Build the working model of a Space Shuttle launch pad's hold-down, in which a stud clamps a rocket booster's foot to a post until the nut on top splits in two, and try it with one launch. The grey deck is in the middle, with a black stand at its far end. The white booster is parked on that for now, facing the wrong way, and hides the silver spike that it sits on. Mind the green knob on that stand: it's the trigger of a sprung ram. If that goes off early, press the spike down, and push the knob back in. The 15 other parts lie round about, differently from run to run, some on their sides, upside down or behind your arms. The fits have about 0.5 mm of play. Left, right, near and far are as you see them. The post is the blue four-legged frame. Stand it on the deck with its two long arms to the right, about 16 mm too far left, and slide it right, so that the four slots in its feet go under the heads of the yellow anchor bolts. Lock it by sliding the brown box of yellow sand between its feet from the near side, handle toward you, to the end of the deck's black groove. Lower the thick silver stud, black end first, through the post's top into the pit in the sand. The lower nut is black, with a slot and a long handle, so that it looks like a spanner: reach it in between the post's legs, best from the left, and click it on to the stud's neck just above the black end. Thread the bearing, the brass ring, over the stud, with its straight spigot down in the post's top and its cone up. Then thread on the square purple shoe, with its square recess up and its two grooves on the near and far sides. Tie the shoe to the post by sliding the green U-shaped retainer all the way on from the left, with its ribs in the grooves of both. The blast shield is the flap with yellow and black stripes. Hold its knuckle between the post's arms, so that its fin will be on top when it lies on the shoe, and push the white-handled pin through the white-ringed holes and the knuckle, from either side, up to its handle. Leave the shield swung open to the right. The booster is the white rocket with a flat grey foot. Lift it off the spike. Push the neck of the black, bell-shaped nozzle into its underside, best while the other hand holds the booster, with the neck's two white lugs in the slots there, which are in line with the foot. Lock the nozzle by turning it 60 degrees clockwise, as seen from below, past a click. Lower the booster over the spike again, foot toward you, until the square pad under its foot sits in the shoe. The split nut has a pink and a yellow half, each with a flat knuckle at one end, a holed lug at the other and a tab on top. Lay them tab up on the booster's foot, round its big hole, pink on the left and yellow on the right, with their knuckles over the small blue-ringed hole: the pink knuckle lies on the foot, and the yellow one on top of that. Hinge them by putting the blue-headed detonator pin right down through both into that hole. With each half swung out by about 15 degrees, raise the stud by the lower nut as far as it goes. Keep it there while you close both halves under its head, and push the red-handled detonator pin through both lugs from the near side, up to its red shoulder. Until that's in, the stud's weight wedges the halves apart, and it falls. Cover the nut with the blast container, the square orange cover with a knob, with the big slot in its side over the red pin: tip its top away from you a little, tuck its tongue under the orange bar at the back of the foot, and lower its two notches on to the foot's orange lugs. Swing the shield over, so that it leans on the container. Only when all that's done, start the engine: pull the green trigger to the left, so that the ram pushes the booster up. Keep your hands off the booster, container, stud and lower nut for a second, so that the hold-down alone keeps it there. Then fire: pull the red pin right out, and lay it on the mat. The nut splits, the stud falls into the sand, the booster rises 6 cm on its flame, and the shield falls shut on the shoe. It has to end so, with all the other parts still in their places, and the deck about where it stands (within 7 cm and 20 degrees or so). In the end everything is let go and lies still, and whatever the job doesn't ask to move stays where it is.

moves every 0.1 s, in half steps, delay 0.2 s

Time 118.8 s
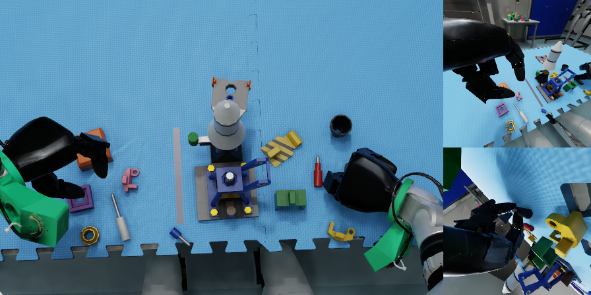C573 R554755316505586551400500509009e573699260 L453713304534593485427516433028e433675255

R503504492
R503504492
R503504492
R503504492
R503504492
R502504494
R500504494
R500504496
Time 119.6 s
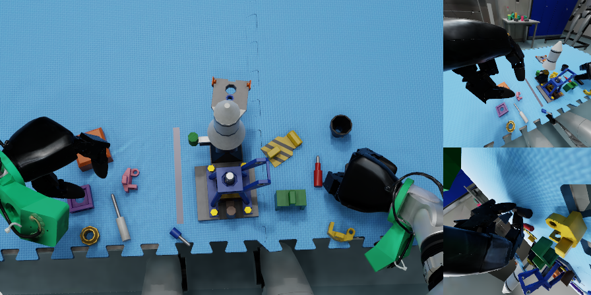C573 R554754316505586551400500509009e573699260 L453713304534593485427516433028e433675255

R500504496
R500504496
R500504496
R500504496
R500504496
R500504496
R500504496
R500504496
R500504498
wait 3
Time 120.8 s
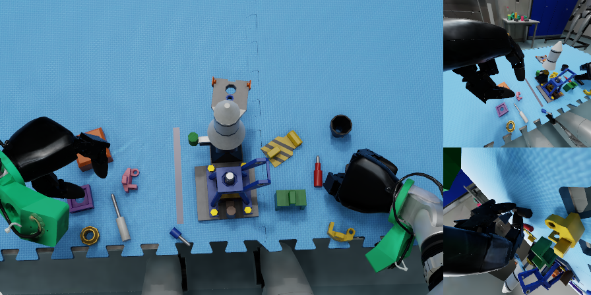C573 R554755316505586551400500509009e573699260 L453713304534593485427516433028e433675255

R500486498
R500470498
R500456500
R493446508504502504496
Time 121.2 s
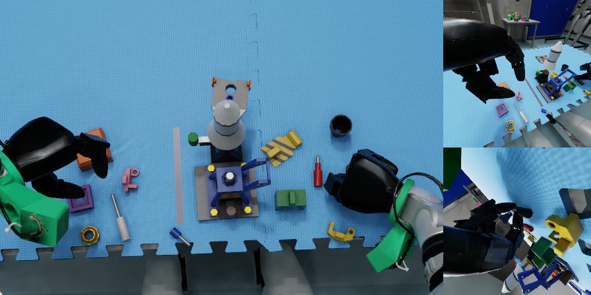C573 R555754315506587550400502508009e573698259 L453713304534593485427516433028e433675255

R485454515507502509496
R487464519509502509496
R491478517510502507496
R493480518508500507496
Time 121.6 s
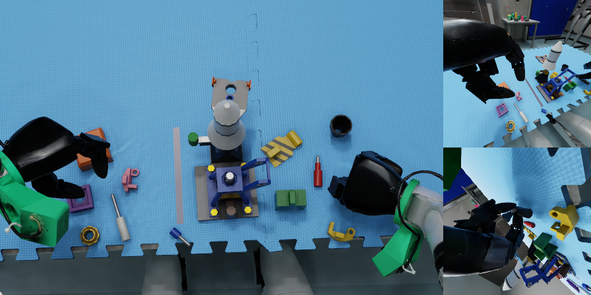C573 R556750313508588547400504508009e577696257 L453713304534593485427516433028e433675255

R495480518510500507496
R495480518508502505496
R493480518510500505496
R493480518508500505496
